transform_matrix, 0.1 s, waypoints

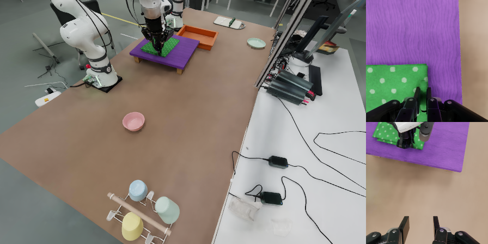R 350 -384 320, -10 27 -96, 94 34 -1, 40. L 207 -154 111, 0 -1 -100, 5 -100 1, 12. Camera 831 -1084 771, -21 54 -82, 89 45 6
right matrix: -0.320 0.942 -0.104 0.350 0.900 0.337 0.275 -0.384 0.294 -0.006 -0.956 0.320; gripper: 0.040
left matrix: 0.999 0.050 -0.004 0.207 0.050 -0.999 -0.007 -0.154 -0.004 0.007 -1.000 0.111; gripper: 0.012

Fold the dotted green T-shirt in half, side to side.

right matrix: -0.321 0.942 -0.098 0.350 0.901 0.336 0.275 -0.384 0.292 0.000 -0.956 0.320
left matrix: 0.999 0.053 -0.007 0.208 0.053 -0.999 0.001 -0.151 -0.007 -0.002 -1.000 0.118; gripper: 0.000
